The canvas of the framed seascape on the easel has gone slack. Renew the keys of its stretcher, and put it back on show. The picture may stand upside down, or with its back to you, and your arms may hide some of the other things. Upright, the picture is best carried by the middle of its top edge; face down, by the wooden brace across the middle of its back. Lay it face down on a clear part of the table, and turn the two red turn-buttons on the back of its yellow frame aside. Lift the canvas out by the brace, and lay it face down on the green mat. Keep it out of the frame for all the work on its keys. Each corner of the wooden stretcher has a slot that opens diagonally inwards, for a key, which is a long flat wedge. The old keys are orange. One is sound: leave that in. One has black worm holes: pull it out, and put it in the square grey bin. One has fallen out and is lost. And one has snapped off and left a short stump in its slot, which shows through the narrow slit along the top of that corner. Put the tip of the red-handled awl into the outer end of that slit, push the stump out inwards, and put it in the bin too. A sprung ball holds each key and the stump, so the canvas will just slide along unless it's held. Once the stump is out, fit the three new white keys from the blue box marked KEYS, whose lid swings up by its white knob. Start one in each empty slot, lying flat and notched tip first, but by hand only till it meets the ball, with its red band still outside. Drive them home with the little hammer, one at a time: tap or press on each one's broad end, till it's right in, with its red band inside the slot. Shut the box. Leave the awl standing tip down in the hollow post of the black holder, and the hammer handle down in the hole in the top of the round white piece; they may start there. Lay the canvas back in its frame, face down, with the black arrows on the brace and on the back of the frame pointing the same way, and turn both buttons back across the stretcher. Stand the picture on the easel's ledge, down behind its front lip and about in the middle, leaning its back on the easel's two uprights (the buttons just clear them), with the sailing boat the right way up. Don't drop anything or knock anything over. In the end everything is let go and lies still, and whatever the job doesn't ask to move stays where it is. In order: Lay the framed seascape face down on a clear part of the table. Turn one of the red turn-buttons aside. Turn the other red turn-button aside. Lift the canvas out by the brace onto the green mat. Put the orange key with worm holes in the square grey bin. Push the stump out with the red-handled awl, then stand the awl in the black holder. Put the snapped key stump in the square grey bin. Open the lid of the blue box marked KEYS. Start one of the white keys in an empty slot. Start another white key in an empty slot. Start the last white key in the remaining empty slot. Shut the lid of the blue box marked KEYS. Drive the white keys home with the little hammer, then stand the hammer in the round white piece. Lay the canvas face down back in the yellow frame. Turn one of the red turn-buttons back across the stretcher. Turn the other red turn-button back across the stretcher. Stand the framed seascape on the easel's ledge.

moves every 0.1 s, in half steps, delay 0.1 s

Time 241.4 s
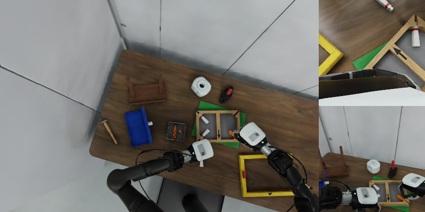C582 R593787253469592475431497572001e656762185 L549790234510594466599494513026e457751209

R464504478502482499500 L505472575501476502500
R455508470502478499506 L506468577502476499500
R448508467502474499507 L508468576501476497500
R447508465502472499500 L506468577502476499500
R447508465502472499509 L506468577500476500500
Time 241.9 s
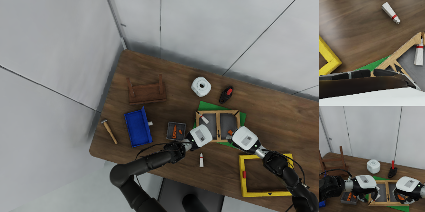C582 R585789247475593472420497560005e654763186 L548786251514594468594497533026e460749214

R447506465502472499509 L508466576500476500500
R447508465500472500506e493484523 L508466576502476499500e539510527
R444508465500472500510e494480528 L510466575502478499500e542516525
R447510462502472496510 L511468573501476497500
R452510466501474497507 L513470568501478497500
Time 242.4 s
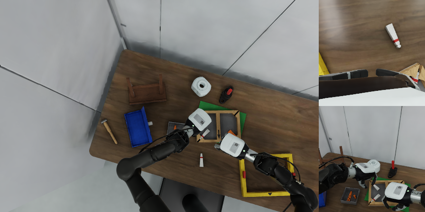C582 R573790239483593468409497541016e652761190 L547781269518594471585500553026e467750221

R443508463502470499510 L511474555501484497500
R439510461502468499510e480474539 L511478543501488497500e539516516
R451508467502474499507e489466538 L508482531502492499500e537524505
R461508473502478496506 L514488510
R467508478502482496505 L513494499
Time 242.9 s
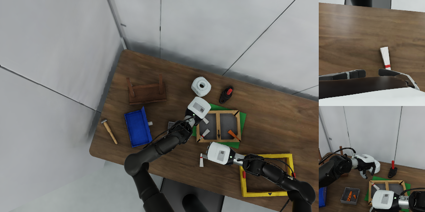C582 R561793230491594466402498519024e647757197 L547777281521594474577500564026e474751225

R464506478501482497500e483474530 L508496497
R467504478500484500500e487466532 L506498498e515518493
R480504487502488499500 L505496497e516522492
R485504491501490497500 L508498495
R484504489501492497500 L508500495
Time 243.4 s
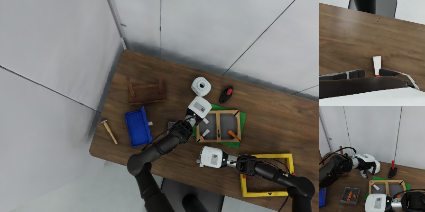C582 R554794226496594467400499507025e644752202 L547776281521594474577500564026e477754224

R484502489500492500500e492470524 L507498496
R485502488500492500500e493464526 L505498497
R490504492502492496500 L505498497
R491502496501494497500 L505498497e511514495
R492502495 L505498497e511514495
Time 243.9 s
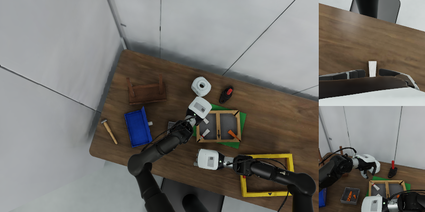C582 R551794224499594467400499501025e643748206 L547777281522594474577500564026e477755224

R496500498e498488508 L507498496
Re500488507 L505498497
L505498497
L503498498
L503498498
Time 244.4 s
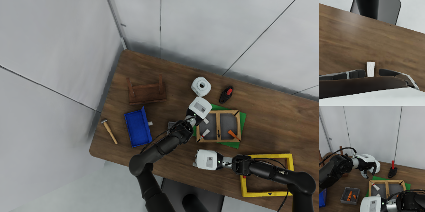C582 R550794223500594467400499499025e642747207 L548776280522594474577500564026e478756224

L503498498
L503498498
L503498498
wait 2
R500516500
R502528499
R503528498
R503526493e499492506
R501522497e498486508
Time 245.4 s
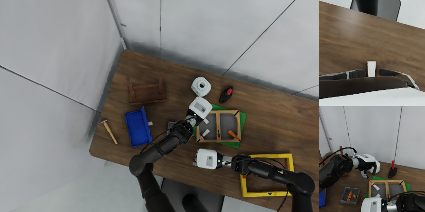C582 R551798223499594466400499501026e642748206 L548776280522594474577499564026e478756224

R506522501
R504514502
R502512499
R501514497e496488509
R501516497e495484510
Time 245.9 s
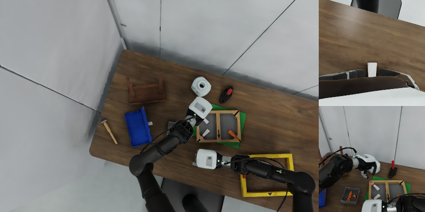C582 R551801223499594466400499500026e642746207 L548776280522594474577499564026e478756224

R504512500
R504508502
R502508503501500497492
R502510503501502497492
R501512502499500498489
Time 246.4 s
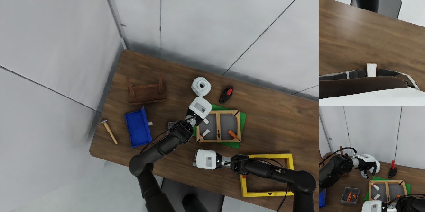C582 R551802223498594466400498499025e641744209 L548776280522594474577499564026e478756224

R501512502499500498492
R503512501501500497485e494486509
R501510497501500497488e495484510
R502510499501500497491
R501508497501500497491
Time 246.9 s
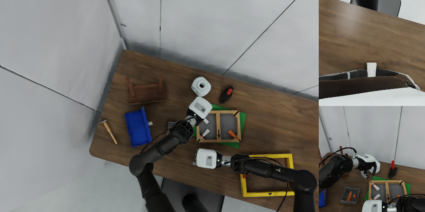C582 R551802224498594466400498500014e641742210 L548776280522594474577499564026e478756224

R501508497501500497491
R501510497
R502510496
R502508496
R502508496
R502510496
R502510496
R502510496
R502508496
R502508496
R502510496
R502510496
R502508496
R505486497
R505462497
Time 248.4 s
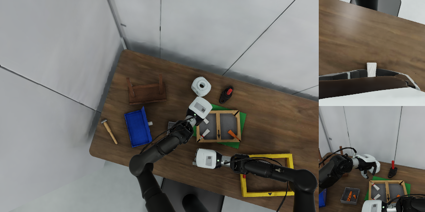C582 R551802224498594466400498501014e641741210 L548776280522594474577499564026e478756224

R513446491500504500491
R521440492501512502491
R540446477499520503491
R548452464499526503491
R547460463498524504491
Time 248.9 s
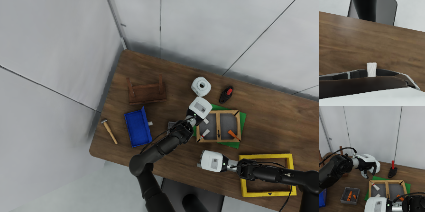C582 R556791221495594466401499511014e648737209 L548776280522594474577499564026e478756224

R552462462497522502491
R557460466498524501491
R561456468498526501491e561526440
R540472477499516503491e539540449
R539472482499514506491
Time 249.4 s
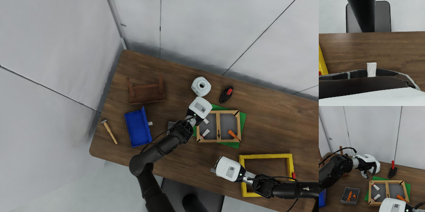C582 R569782214488594467405499531014e662737199 L548776280522594474577499564026e478756224

R554468487498518501491
R568460487502522499491e550508442 Le507508496
R547472491502514499491e531524452 Le507508496
R546476497501512502491
R556472507502512499491
